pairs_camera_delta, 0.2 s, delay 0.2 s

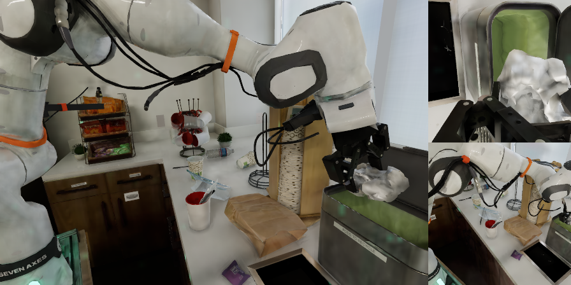R 315 77 444, 45 82 37, 84 -52 15, 71. Camera 496, -6 -96 -27

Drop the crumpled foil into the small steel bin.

position x=+37 y=+21 z=+1 rotation rx=-0.2 ry=-0.9 rz=-0.7 grip=-39
